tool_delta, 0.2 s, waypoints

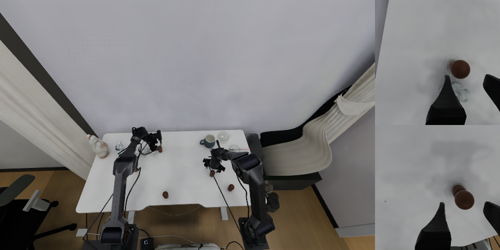R 172 969 408, -1 100 2, 90 2 -44, 61. L -220 968 585, 33 94 11, 26 2 -96, 52. Camera 1057, 0 78 63, 100 -1 0

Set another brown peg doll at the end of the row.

R497503472498498500501 L501504476498500500501
